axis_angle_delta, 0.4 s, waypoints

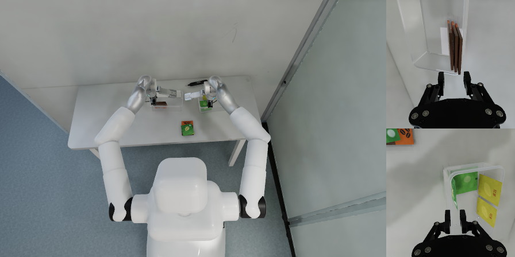R 626 -128 134, 29 3 -96, 95 8 30, 14. L 646 187 145, 31 -1 -95, -95 1 -31, 30. Camera -126 -22 1251, 46 -1 -89, -2 -100 0

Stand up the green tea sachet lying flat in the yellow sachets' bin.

right position: -0.3 0.1 0.3; gripper: 1.3
left position: -0.3 0.7 1.3; rotation: 0.83 0.25 -0.50 0.1; gripper: 3.0
